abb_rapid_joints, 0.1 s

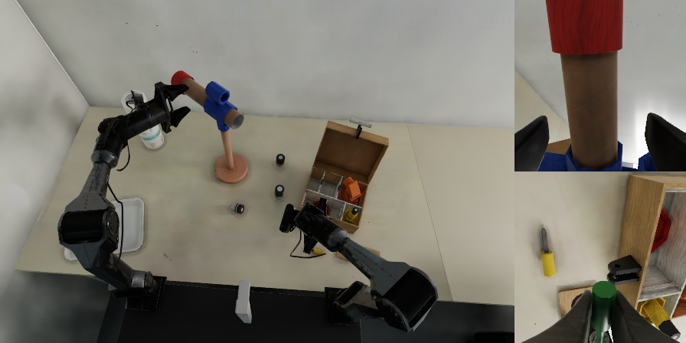R joints 45 78 -44 -23 64 -18, 205 -216 136, 23 -28 -93, 91 -27 31, 15. L joints 8 98 -81 -86 49 4, 487 206 365, 75 -63 -20, 17 -11 98, 73. Camera -97 -41 1021, 48 2 -88, 6 -100 1
T_ROB_R: MoveAbsJ [44.8,77.9,-44.4,-23.0,63.8,-17.9], vmax, fine, tool0;
T_ROB_R: g_MoveTo 14.6;
T_ROB_L: MoveAbsJ [8.2,97.6,-81.0,-85.6,48.7,4.3], vmax, fine, tool0;
T_ROB_L: g_MoveTo 73.0;

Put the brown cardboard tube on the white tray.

T_ROB_R: MoveAbsJ [38.8,76.8,-46.1,-28.5,59.9,-27.4], vmax, fine, tool0;
T_ROB_R: g_MoveTo 0.0;
T_ROB_L: g_MoveTo 74.2;
